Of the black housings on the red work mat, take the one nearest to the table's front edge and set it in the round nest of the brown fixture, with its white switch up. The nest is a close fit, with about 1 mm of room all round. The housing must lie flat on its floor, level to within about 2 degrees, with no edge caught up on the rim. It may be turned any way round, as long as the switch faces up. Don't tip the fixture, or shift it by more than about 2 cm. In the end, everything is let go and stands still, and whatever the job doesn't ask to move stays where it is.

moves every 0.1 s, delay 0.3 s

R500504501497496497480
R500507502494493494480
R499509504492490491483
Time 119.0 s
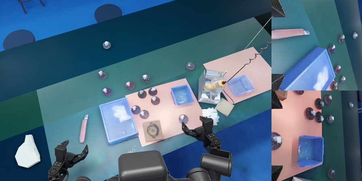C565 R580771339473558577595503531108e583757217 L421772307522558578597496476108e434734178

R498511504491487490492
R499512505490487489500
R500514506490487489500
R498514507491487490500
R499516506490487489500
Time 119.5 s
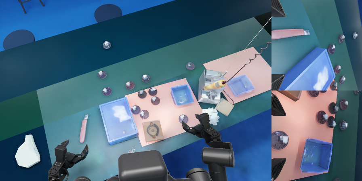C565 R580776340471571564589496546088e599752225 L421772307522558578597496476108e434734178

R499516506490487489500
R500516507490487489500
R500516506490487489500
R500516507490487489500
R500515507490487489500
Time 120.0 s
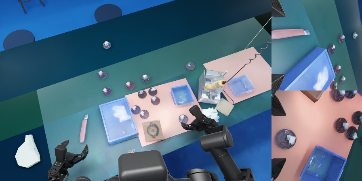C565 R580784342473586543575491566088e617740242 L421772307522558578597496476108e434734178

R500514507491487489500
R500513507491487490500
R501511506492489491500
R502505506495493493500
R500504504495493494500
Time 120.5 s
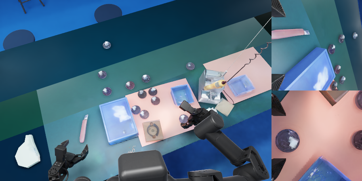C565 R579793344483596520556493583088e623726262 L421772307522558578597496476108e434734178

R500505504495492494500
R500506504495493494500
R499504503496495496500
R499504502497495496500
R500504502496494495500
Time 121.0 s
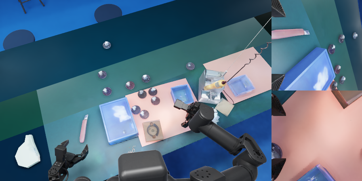C565 R580797346493600507543497590088e622721273 L421772307522558578597496476108e434734178

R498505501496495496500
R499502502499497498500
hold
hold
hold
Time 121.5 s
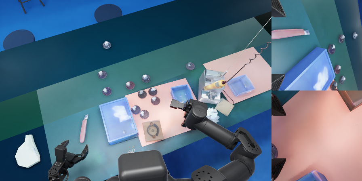C565 R580800346500600500535500594088e619719279 L421772307522558578597496476108e434734178

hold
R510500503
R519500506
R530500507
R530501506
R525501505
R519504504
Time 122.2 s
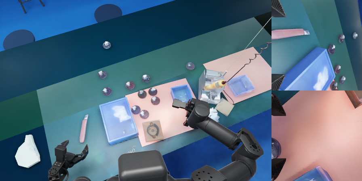C565 R585800348500600500533500594088e621718278 L421772307522558578597496476108e434734178

R516507503
R515507502
R512506501
R508504501
R503505500
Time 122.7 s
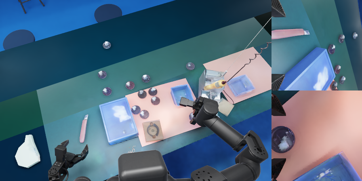C565 R595801351500600501533499594088e623716275 L421772307522558578597496476108e434734178

R501507499
R499508499
R499508499
R499508499
R499506499
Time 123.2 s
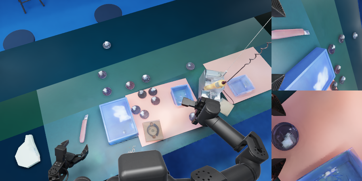C565 R598803351501600501534499594088e623717275 L421772307522558578597496476108e434734178

R499504499499500500460
R499502499499500500460
R499501499500500501460
R499500500500500501460
R500500500500500500460
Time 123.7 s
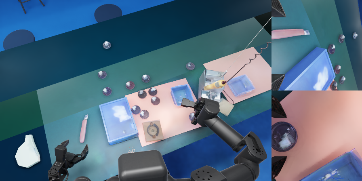C565 R598806351501600500534500594072e623718275 L421772307522558578597496476108e434734178

R500501500500500500460
hold
hold
hold
hold
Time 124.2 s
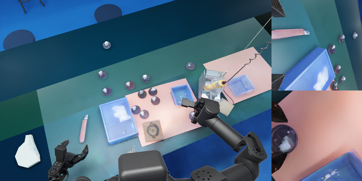C565 R598806351500600500534500594064e623717275 L421772307522558578597496476108e434734178

R490486496500492500490
R481473493500484500490
R475472492500484500490
R473478491501487500490
R469482489501487500490
R481488493500492499490
R479492493500492500490
R472493491500490500490
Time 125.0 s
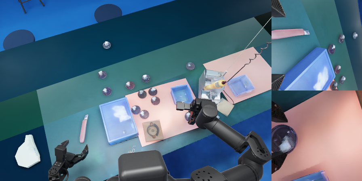C565 R587796347500600500512500599064e624714274 L421772307522558578597496476108e434734178

R465492488500487500490
R476495492500492500490
R476497492500492500490
R471498490500489500490
R464499487500487501490
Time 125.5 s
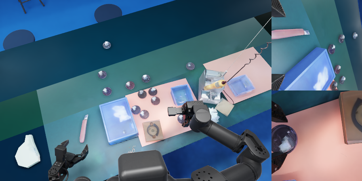C565 R574792342500600500494500600064e623715276 L421772307522558578597496476108e434734178

R477499492500492500490
R476499491500492500490
R470499490500489500490
R464500487500487500490e489502515
R477499492500492500490e493497512
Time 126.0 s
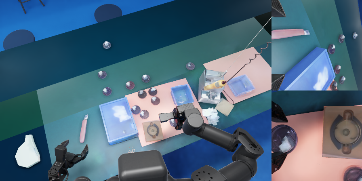C565 R561792337500600500478500598064e620718279 L421772307522558578597496476108e434734178

R478498493
R471499491
R463501486
R476500491
R480500493e488497515
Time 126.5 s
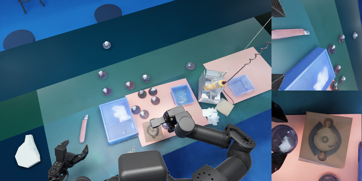C565 R547792333501600500467500594064e615720285 L421772307522558578597496476108e434734178

R481500494e487494517
R480500494
R484500495
R487500495
R490500497
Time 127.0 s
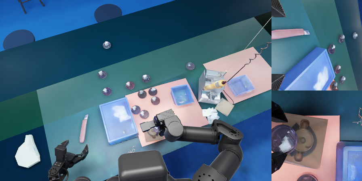C565 R535792328500600500466501594064e607722293 L421772307522558578597496476108e434734178

R492500498e494492509
R494500498e496490509
R497500501
R499503500
R499506500
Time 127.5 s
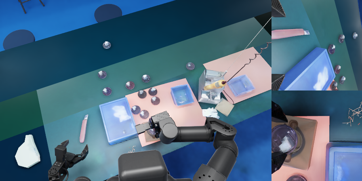C565 R529793326500600499466501594064e602722297 L421772307522558578597496476108e434734178

R499506499
R500503499
hold
hold
hold
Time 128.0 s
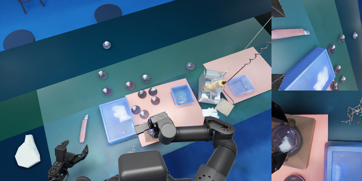C565 R528795326500600500466500594064e601722298 L421772307522558578597496476108e434734178

R501503500
R501506500
R501507500
R501508499
R501505499
R500504499
R500505500
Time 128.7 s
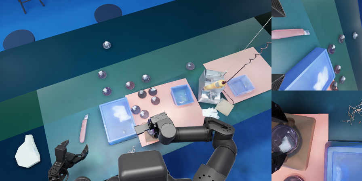C565 R528797326500600500466500594064e601723297 L421772307522558578597496476108e434734178

R500505500
R500505500
R500505499
R500504499
R500503500
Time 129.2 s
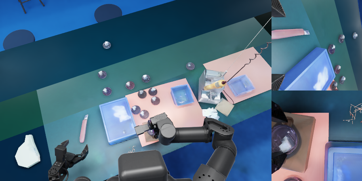C565 R528799326500600500466500594064e601724297 L421772307522558578597496476108e434734178

R500502500
R500502500
R500502500
R500502500
R500502500
R500502500
R500502500
R500502500
R500502500
R500502500
R500502500
R500502500
R500502500
R500502500500500500520
R500502500500500500520
R500502500500500500517
R500501499500500500507
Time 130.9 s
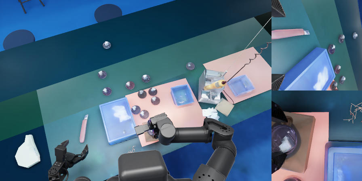C565 R528800326500600500466500594064e601725296 L421772307522558578597496476108e434734178

hold
hold
hold
hold
R500490500
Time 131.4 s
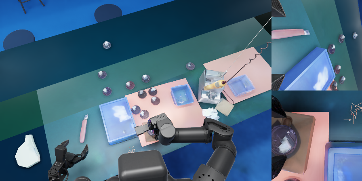C565 R528801326500600500466500594082e601724297 L421772307522558578597496476108e434734178

R500480500
R500468503
R501462504
R500465504
R500472504
R500484503e501484506
R501494503e501488504
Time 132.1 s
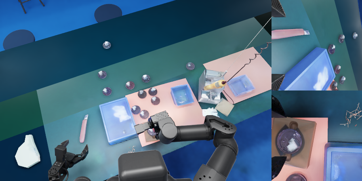C565 R528789325500600499466501594082e601719299 L421772307522558578597496476108e434734178

R502497503
R501499502
R501499501
hold
hold
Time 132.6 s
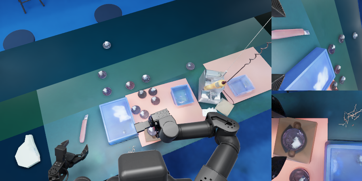C565 R528783326500600500466500594082e601714301 L421772307522558578597496476108e434734178

hold
hold
hold
hold
hold
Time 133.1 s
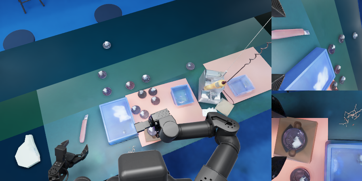C565 R528783326500600500466500594082e602714301 L421772307522558578597496476108e434734178

hold
hold
hold
hold
hold
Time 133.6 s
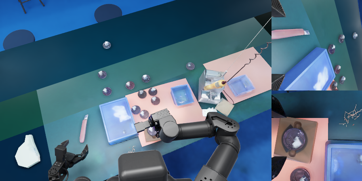C565 R528783326500600500466500594082e602714301 L421772307522558578597496476108e434734178

done
